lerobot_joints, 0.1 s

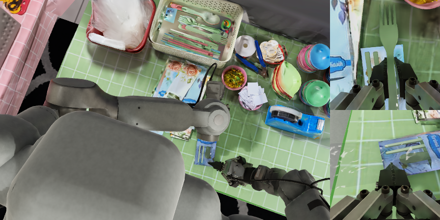R joints -64 44 -22 64 3 31 -38, 174 -167 9, 0 74 -67, 100 0 0, 0. L joints 36 -90 52 -64 -100 1 -63, 342 -120 22, 24 -5 -97, 19 -98 9, 9. Camera 65 -57 1495, 15 5 -99, 34 -94 0
{"right_j1.pos": -63.6, "right_j2.pos": 43.8, "right_j3.pos": -21.5, "right_j4.pos": 64.4, "right_j5.pos": 2.7, "right_j6.pos": 30.8, "right_j7.pos": -38.1, "right_grip.pos": 0, "left_j1.pos": 35.6, "left_j2.pos": -89.7, "left_j3.pos": 52.0, "left_j4.pos": -64.3, "left_j5.pos": -100.0, "left_j6.pos": 1.2, "left_j7.pos": -62.8, "left_grip.pos": 9}

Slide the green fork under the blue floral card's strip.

{"right_j1.pos": -63.6, "right_j2.pos": 43.8, "right_j3.pos": -21.5, "right_j4.pos": 64.4, "right_j5.pos": 2.7, "right_j6.pos": 30.8, "right_j7.pos": -38.1, "right_grip.pos": 0, "left_j1.pos": 36.2, "left_j2.pos": -89.6, "left_j3.pos": 52.5, "left_j4.pos": -64.9, "left_j5.pos": -99.5, "left_j6.pos": 0.4, "left_j7.pos": -63.1, "left_grip.pos": 0}
